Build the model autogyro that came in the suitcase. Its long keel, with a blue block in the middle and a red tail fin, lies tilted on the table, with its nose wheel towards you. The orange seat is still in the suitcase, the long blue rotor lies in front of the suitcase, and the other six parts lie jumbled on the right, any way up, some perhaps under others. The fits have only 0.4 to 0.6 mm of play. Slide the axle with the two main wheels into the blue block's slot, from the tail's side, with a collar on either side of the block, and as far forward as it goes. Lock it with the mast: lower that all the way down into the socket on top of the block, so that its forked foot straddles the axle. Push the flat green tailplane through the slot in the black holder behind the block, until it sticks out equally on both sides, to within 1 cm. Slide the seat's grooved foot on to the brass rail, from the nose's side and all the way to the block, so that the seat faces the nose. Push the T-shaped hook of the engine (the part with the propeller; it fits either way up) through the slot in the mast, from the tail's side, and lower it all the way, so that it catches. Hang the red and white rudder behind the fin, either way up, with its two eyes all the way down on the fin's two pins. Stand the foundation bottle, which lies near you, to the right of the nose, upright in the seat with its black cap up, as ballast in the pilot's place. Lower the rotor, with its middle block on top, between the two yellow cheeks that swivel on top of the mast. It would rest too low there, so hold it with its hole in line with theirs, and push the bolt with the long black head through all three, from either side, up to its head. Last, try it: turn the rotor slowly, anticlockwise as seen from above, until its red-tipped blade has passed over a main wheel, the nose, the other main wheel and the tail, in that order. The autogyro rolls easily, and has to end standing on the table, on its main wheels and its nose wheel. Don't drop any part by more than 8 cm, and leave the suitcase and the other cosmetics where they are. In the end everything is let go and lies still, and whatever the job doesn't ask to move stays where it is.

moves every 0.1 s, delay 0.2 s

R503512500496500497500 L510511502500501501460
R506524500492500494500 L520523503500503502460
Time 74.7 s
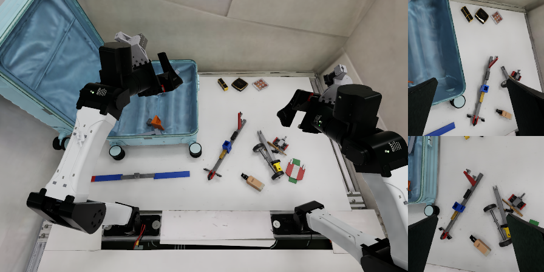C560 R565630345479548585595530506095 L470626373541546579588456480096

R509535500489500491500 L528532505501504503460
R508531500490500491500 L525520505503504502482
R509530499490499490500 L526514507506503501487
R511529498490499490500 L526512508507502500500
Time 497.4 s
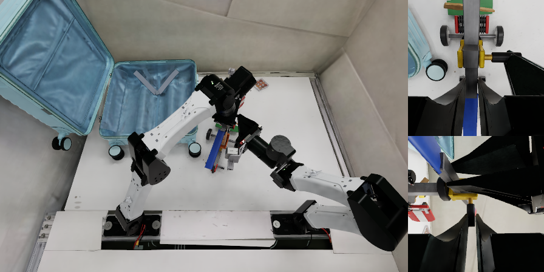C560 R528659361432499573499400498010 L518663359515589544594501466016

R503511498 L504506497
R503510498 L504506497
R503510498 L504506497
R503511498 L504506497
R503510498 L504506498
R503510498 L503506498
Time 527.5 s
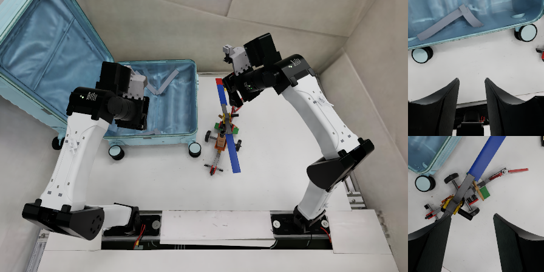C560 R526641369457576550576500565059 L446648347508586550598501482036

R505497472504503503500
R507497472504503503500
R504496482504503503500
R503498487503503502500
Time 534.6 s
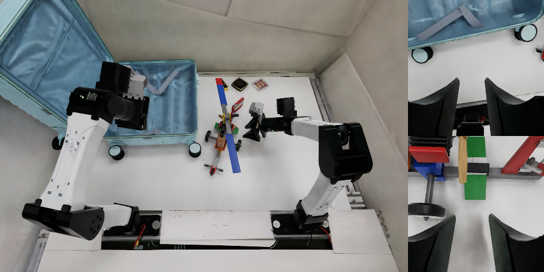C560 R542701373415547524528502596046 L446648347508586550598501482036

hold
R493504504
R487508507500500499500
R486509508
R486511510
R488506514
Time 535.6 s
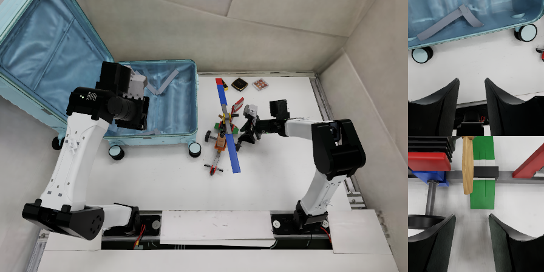C560 R537706372415548521527506596046 L446648347508586550598501482036

R489499516505500499500
R488499516505500499500
R491498514505501499500
R493497513504501499500
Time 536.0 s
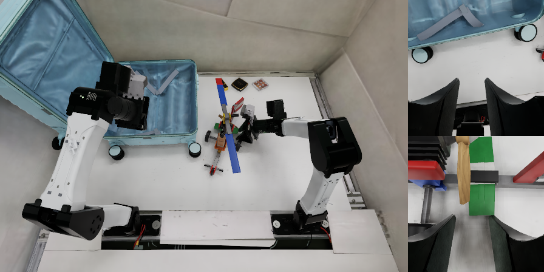C560 R534707373415549520527506596046 L446648347508586550598501482036

R495496512504501500500
R495495512504500500500
R495495512505500500500
R495495512505500500500
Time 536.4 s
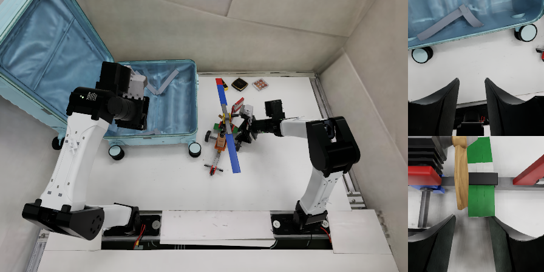C560 R534708374415549521527507596046 L446648347508586550598501482036

R496495511505500500500
R496494510504500500500
R497494508504500500500
R498495506504500500500
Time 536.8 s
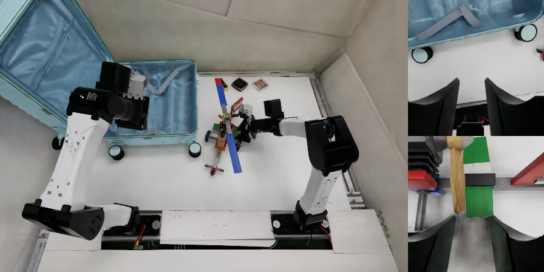C560 R533708375416550521528506596046 L446648347508586550598501482036

R498496503503499501500
hold
R503501498
R503502497
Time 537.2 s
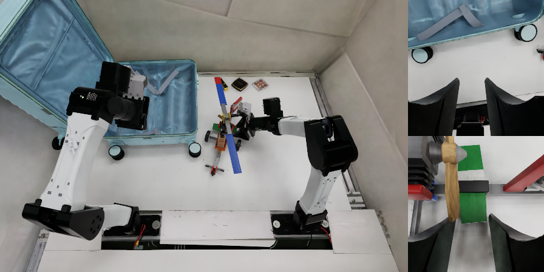C560 R532706378415548523527501596046 L446648347508586550598501482036

R503502496
R503502497
R503502496
R502502496
R501501496
R500501497
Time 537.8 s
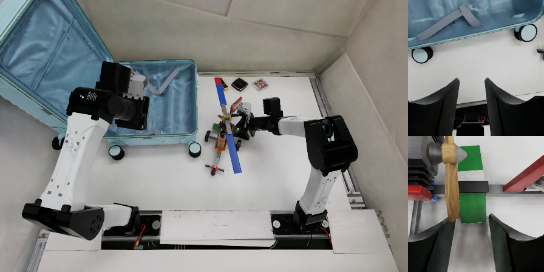C560 R532707377416548523527502596046 L446648347508586550598501482036

R500500498
hold
hold
hold
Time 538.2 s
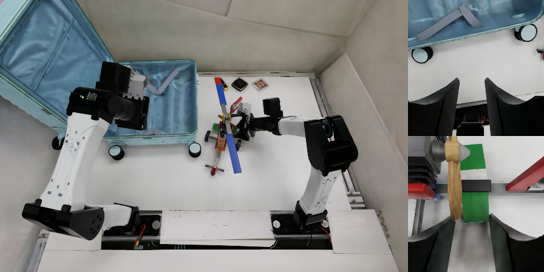C560 R532707376415548522527503596046 L446648347508586550598501482036

hold
R502500502500501500480
R503499504500501500480
R503499504500501500485
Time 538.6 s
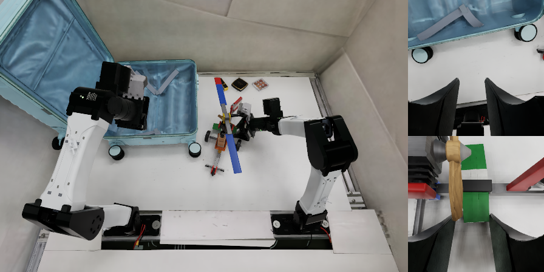C560 R532707376415548522526503596041 L446648347508586550598501482036

R502499503500501500495
R501499503500500500495
R501499503501500500495
R502499503500501499505
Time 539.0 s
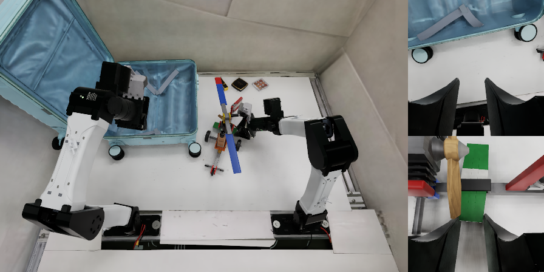C560 R532707376415548522527503596031 L446648347508586550598501482036

R504499502
R505499502
R506499501
R507500501
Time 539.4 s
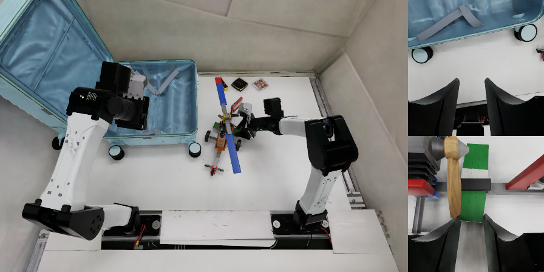C560 R533707376415548522527504596031 L446648347508586550598501482036

R507499500
R507499500
R506499501
R505499501
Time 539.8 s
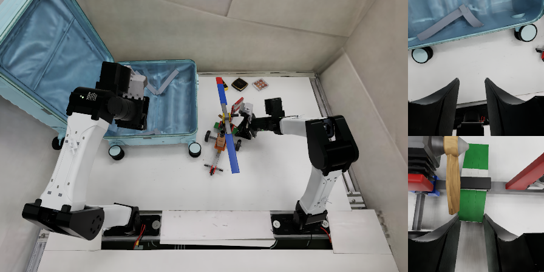C560 R534707376415548521526504596031 L446648347508586550598501482036

R504499501
R504499501
R504499501
R504499501
R503499501
R502500500
R502499501
R502499501
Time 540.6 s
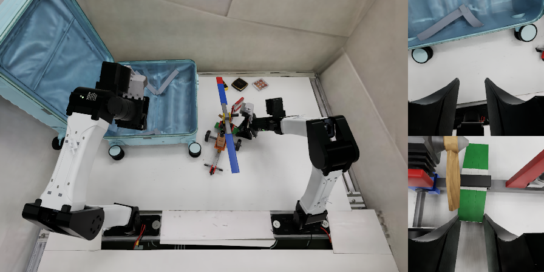C560 R534707376415548521526504596031 L446648347508586550598501482036

hold
hold
hold
hold
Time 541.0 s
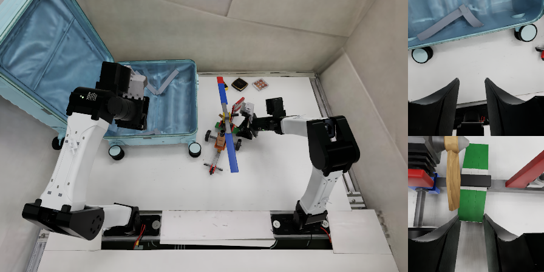C560 R535707376416549522527504596031 L446648347508586550598501482036

hold
hold
R501500500
hold
R502500500
R503500501
R503500501
R502500501
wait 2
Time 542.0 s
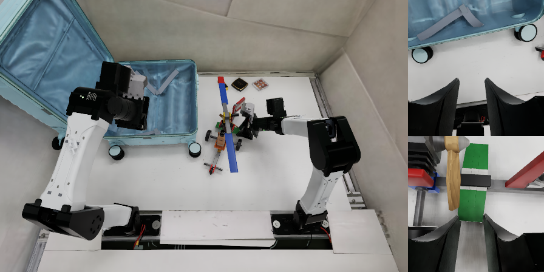C560 R535707376416549523528503596031 L446648347508586550598501482036

hold
R500500499500499501515
R498501498500499501515
R497501498500499501513
R493501496
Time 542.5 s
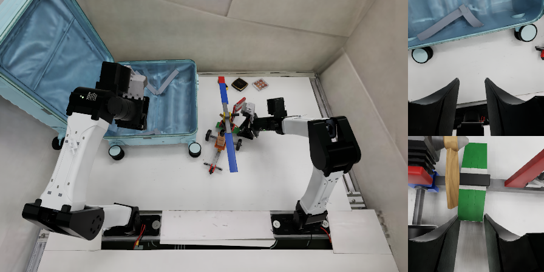C560 R537707377416549524529503596045 L446648347508586550598501482036

R498497495
R503493495
R509487493
R513483490
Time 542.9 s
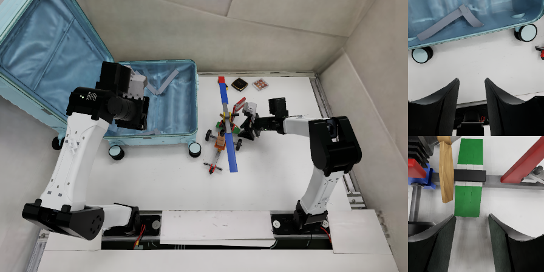C560 R538706377417549525529502596046 L446648347508586550598501482036

R517476487498497501500
R518471484497496502500
R520464482497495503500
R521459482498494503500
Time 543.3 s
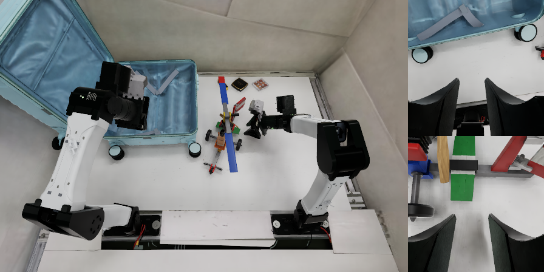C560 R546701377418551527532500595046 L446648347508586550598501482036

R511469484498494504500
R499482485497494504500
R490494486496494504500
R486498489495494504500
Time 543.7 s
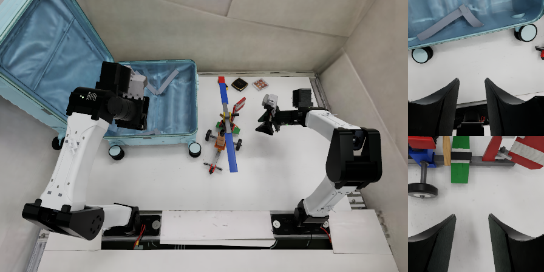C560 R556691375419551530533498594046 L446648347508586550598501482036

R486497492497494504500
R486496494497495504500
R488496496498495504500
R491498498499497503500
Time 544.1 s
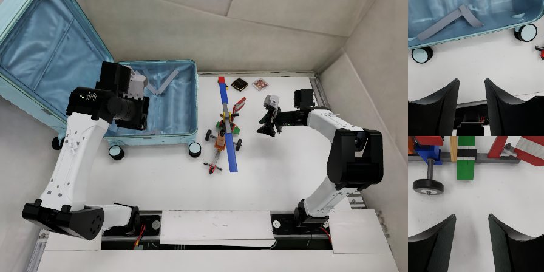C560 R555691373418551527531501595046 L446648347508586550598501482036

R495501499
R498505500
R500505500
R501505501
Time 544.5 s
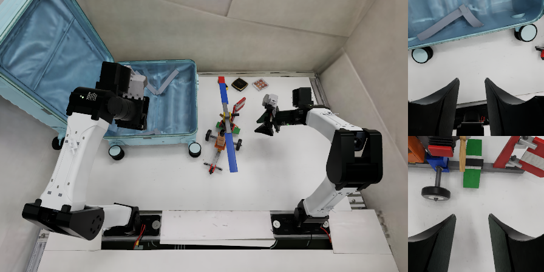C560 R552689372416548524528502596046 L446648347508586550598501482036

R501504501
R501502501
hold
hold
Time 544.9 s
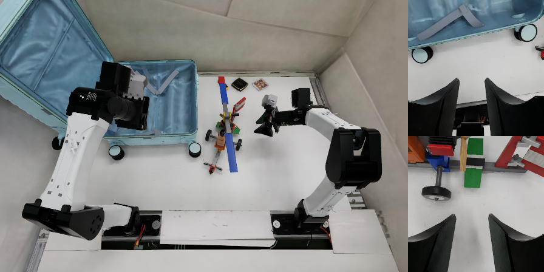C560 R552690372415548523528503596046 L446648347508586550598501482036

hold
hold
R501502499
R501502499
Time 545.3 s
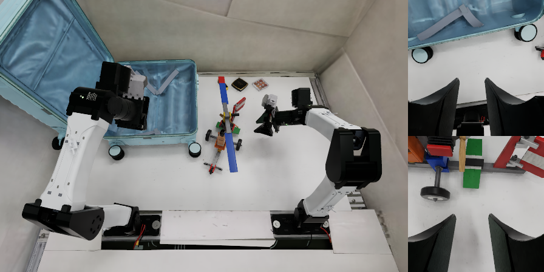C560 R552690373415548523528502596046 L446648347508586550598501482036

R501502499
R501502499
R501502499
R501502499
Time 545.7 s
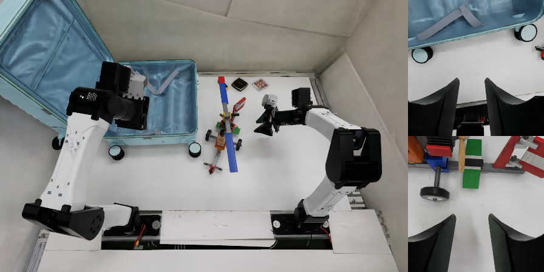C560 R552690373415548523528502596046 L446648347508586550598501482036

R501502499
R501502499
hold
hold
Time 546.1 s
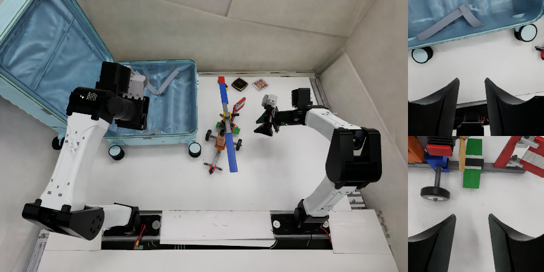C560 R552690373415548523528502596046 L446648347508586550598501482036

hold
hold
hold
hold
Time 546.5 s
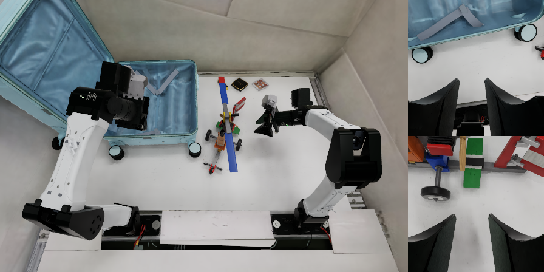C560 R552690372415548523528502596046 L446648347508586550598501482036

done
